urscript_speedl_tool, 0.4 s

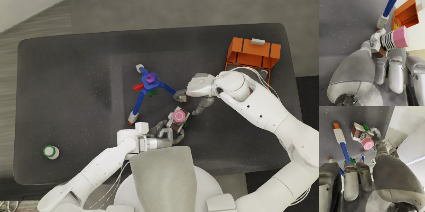R 106 1363 347, -24 93 -28, 73 -2 -68, 64, tips -56 -60 199, -53 -135 198, -23 -77 97, -4 -81 91, 15 -88 82. L 54 1484 292, 48 31 82, 86 -2 -50, 60, tips -51 64 200, -50 137 199, -21 75 100, -1 76 94, 18 83 84. Camera 1538, 0 97 24, 100 0 0

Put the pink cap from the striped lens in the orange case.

speedl(in_tool([0.000, 0.000, 0.000, 0.00, 0.00, 0.00]), a=5) # right
rq_move(76) # right
set_thumb([0.000, 0.000, 0.000]) # right
set_index([0.000, 0.000, 0.000]) # right
set_middle([0.000, 0.000, 0.000]) # right
set_ring([0.000, 0.000, 0.000]) # right
set_little([0.000, 0.000, 0.000]) # right
speedl(in_tool([-0.018, 0.006, 0.009, -0.01, -0.01, 0.00]), a=5) # left
rq_move(144) # left
set_thumb([0.000, 0.000, 0.000]) # left
set_index([0.000, 0.000, 0.000]) # left
set_middle([0.000, 0.000, 0.000]) # left
set_ring([0.000, 0.000, 0.000]) # left
set_little([0.000, 0.000, 0.000]) # left
